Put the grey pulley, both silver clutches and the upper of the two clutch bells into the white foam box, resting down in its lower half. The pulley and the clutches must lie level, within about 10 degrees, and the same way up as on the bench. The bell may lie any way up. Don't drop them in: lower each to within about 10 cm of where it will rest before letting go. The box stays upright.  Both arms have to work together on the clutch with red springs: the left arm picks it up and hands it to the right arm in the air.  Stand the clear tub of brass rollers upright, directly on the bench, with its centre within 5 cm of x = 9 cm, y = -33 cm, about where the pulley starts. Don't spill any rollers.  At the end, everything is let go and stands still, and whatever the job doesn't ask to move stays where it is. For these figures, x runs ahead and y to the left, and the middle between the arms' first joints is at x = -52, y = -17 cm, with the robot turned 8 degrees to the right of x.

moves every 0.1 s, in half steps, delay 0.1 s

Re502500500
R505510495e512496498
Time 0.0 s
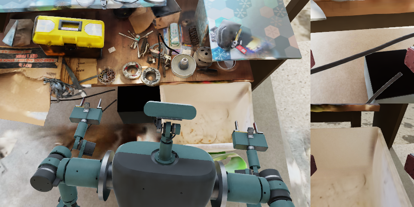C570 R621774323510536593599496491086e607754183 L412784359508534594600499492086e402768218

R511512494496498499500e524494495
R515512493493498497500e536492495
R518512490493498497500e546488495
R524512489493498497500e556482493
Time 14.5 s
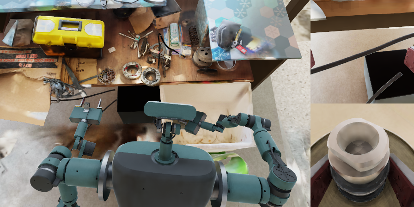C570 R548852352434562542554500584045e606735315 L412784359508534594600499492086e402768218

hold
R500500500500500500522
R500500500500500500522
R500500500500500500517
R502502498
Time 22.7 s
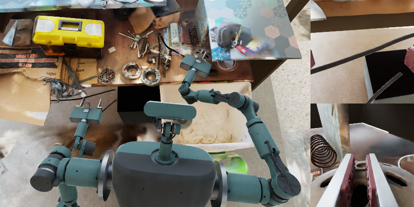C570 R568755420545518587589499454010e583697323 L412784359508534594600499492086e402768218

R491506494
R491506494
R493506495
R493506495
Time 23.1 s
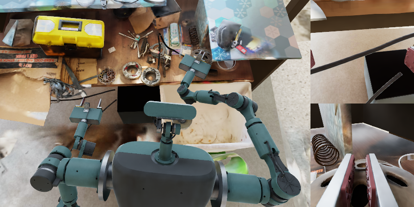C570 R567755419545518587589499454010e582697323 L412784359508534594600499492086e402768218

R493506495
R491506496
R491506496
R491508494
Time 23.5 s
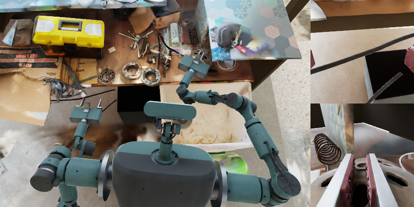C570 R565755418545518587589499454010e581697323 L412784359508534594600499492086e402768218

R491506494
R491504494
R493506495
R493506495
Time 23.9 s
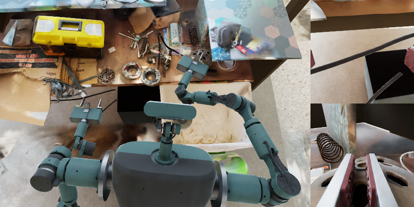C570 R564755417545518587589499454010e581698323 L412784359508534594600499492086e402768218

R495506497
R498506498
R498506498
R498506498
R500500500500500500500
hold
R500502500
R500500500
R500500500
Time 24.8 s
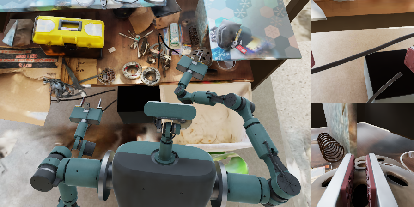C570 R563755417545518587589499454010e580697323 L412784359508534594600499492086e402768218

hold
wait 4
R497484496500500502500
R495468495501502504500
R484476483507508515500
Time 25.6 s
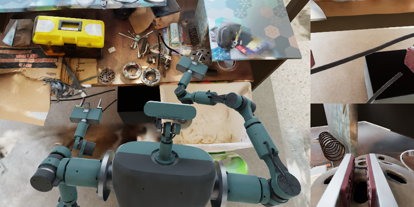C570 R563754416545520587589500454010e580696323 L412784359508534594600499492086e402768218

R473490469513512526500
R465498460517516535505
R460502455520518541505
R466504462523520544511
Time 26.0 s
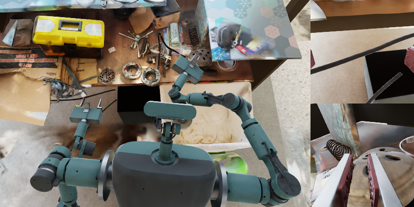C570 R555752408549521584579530446014e576696321 L412784359508534594600499492086e402768218

R476504470526520546509
R481506477526520546513
R487506484526522546511
R489504488526522546516
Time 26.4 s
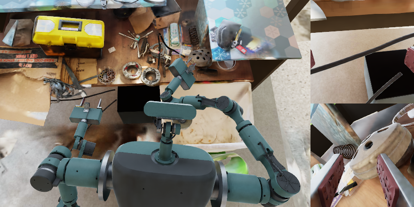C570 R551753403555524580552565445034e571700320 L412784359508534594600499492086e402768218

R492506489526522548512
R492506491526522548516
R494506491526522546512
R494506491528522545516
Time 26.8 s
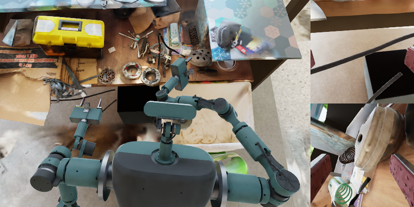C570 R550754401559529575514588455059e568702318 L412784359508534594600499492086e402768218

R494506493528522547513
R495506495525520544514
R497504495522518540510
R497504495516514527507
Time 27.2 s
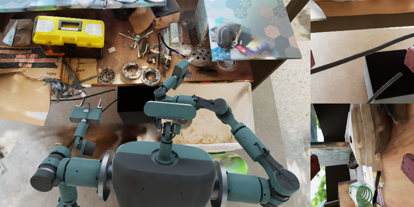C570 R549755399560535572475594475082e567703318 L412784359508534594600499492086e402768218

R497502496509510516505
R500500498504504509500
hold
hold
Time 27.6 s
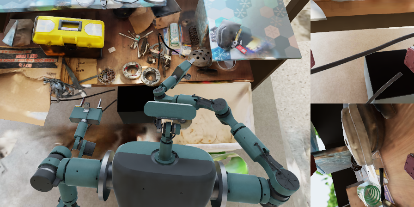C570 R548756399560537571467592480086e568704318 L412784359508534594600499492086e402768218

hold
hold
R512506510
R526510519500502500500
R533512524
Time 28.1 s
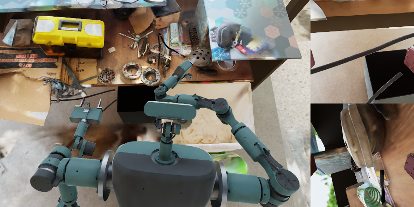C570 R551757400560537571467592480086e569704319 L412784359508534594600499492086e402768218

R534514528502502500500
R529514525
R523512522
R518510521e496502499
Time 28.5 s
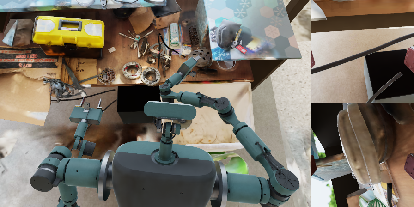C570 R557759406561536570467592481086e571705319 L412784359508534594600499492086e402768218

R518510519e495502497
R516510519
R516510517
R508504509500502500460
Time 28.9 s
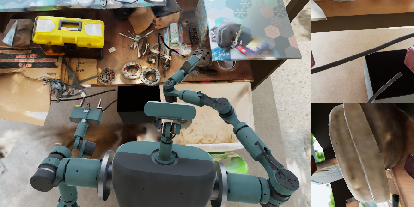C570 R561761410561537570466592481086e571706319 L412784359508534594600499492086e402768218

R500500502500502500460
R500500500500500500460
R500500500500500500460
R500500500500500500460
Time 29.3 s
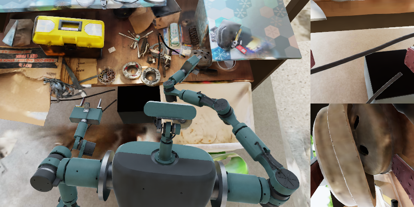C570 R561762410561537570467592481060e571707319 L412784359508534594600499492086e402768218

R500500500500500500460
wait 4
R494490493504500497490
R487480488507500494490
R485476485509500492460
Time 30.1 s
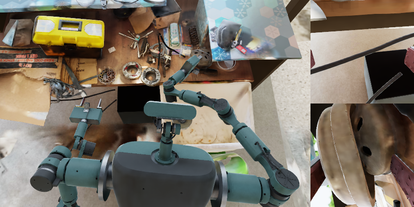C570 R561760409563533570469594483054e570707319 L412784359508534594600499492086e402768218

R484474481511498492460
R477474476509498492460
R470472473509500492460
R457474470505500497460
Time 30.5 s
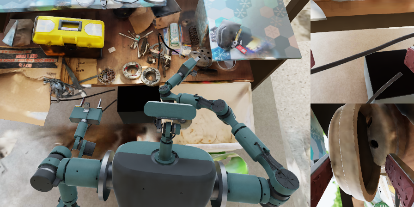C570 R555756404563526573474596488047e567706317 L412784359508534594600499492086e402768218

R450478465502500498460
R457482470500500498460
R467486478
R484492489
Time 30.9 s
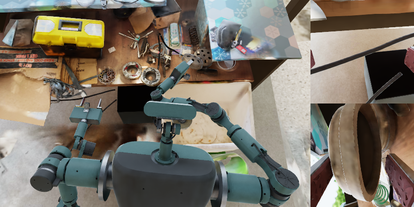C570 R546752398564525573475596489047e562706315 L412784359508534594600499492086e402768218

R495496497
hold
hold
hold
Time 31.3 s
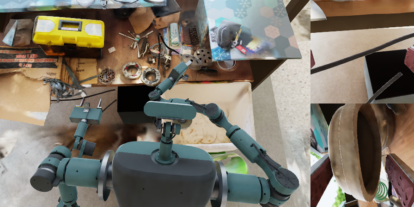C570 R545752397564525573475596489047e561705314 L412784359508534594600499492086e402768218

hold
R513498483
R526498466498502500490
R548498443494506499490
R562494422491508498490
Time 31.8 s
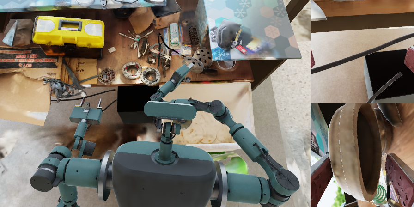C570 R551751390565526571475596488047e568702318 L412784359508534594600499492086e402768218

R572498414491508498490
R578502411490508500490
R585512416489512504490
R590518423489514506490
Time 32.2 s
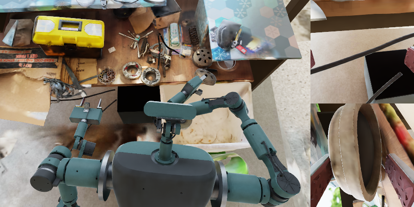C570 R567752370570532564473595482047e584698324 L412784359508534594600499492086e402768218

R592530432486514509490
R592538441486516511490
R589546445486518513490
R590550449487518515490
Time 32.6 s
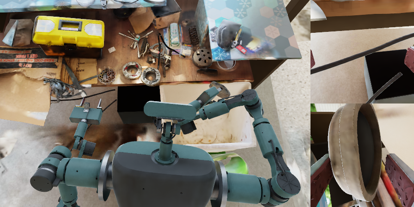C570 R587760357574544551463590477047e601700326 L412784359508534594600499492086e402768218

R583566455486516513490e573510498
R576582460488514511490e562516494
R558600472492512510490
R545610483493510507490
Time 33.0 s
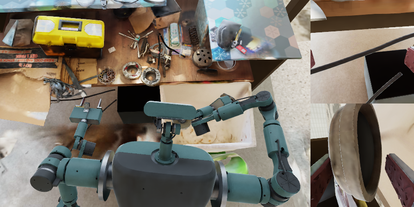C570 R603777348574555539452584474047e614706325 L412784359508534594600499492086e402768218

R529620490495508507490
R520622496497506505490
R514624499
R514624499498504502490
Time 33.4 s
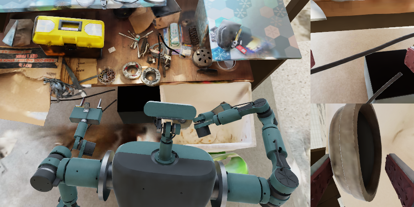C570 R607804347573558535447581475047e615720321 L412784359508534594600499492086e402768218

R514626497497506505490
R512624500497504505490
R510614500498504502490
R512604498498504502490
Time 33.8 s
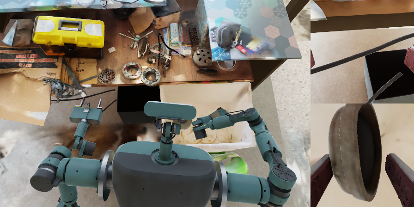C570 R610830348573561531444579476047e611735316 L412784359508534594600499492086e402768218

R508576498
R504550497
R502524500
R502506498
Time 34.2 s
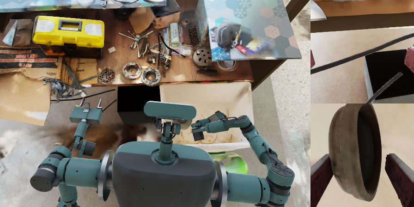C570 R611842347572562531443578476047e607743311 L412784359508534594600499492086e402768218

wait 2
R500502498
R500506498
R500508500
R498508500
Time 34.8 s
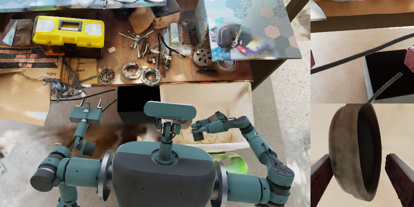C570 R611843347572562530443578476047e606744311 L412784359508534594600499492086e402768218

R500506500
R500506498
R500500500
R500500500
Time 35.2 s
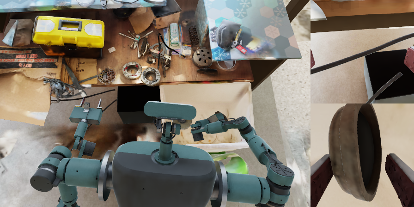C570 R611844348572562531443579476047e606744310 L412784359508534594600499492086e402768218

hold
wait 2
R498510498500500500522
R496518499500500500522
R496522499500500500524
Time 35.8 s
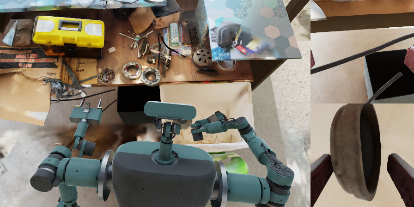C570 R611845348573562531443579476068e604746309 L412784359508534594600499492086e402768218

R496522499500500500507
R496522499500500500508
R494522499500500500507
R485518495500500500507
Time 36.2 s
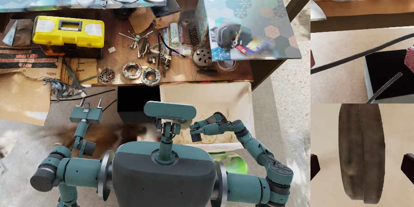C570 R610851348573562531443579476082e600749307 L412784359508534594600499492086e402768218

R480516494500500500505
R472510493
R467502490
R467500490
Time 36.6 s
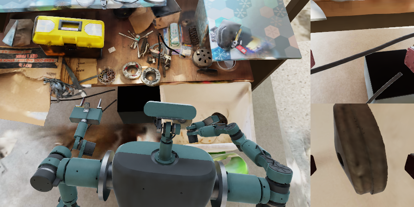C570 R605852346573561531444579476087e596751304 L412784359508534594600499492086e402768218

R470502492
R483500497
R496500499
hold
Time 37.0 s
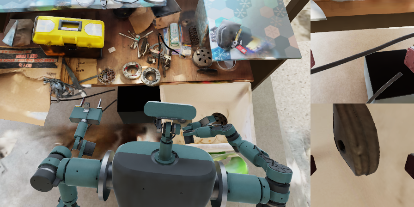C570 R600852346572561532444579476087e593751304 L412784359508534594600499492086e402768218

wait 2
R500480498
R498458498
R498426502
R496402501
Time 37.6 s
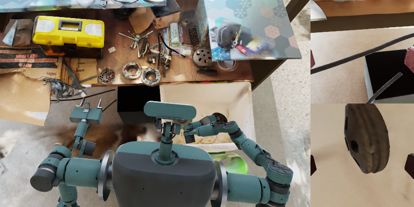C570 R600843346573561531444579476087e597746308 L412784359508534594600499492086e402768218

R493398506497490496500
R487400507494480491500
R483412506491470487500
R479424508491462484500
